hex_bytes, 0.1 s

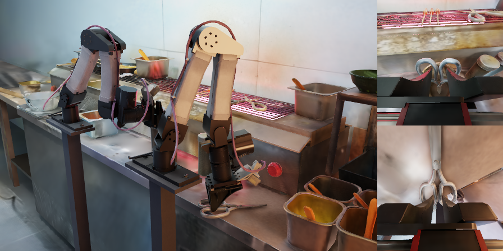R 79 579 970, 16 99 1, 12 -1 -99, 23. L -86 419 1327, 79 7 61, 61 1 -79, 40. Camera 575, 0 32 95, 100 0 0

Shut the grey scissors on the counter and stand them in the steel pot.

8058027BC800800800FFF800800800800800800877
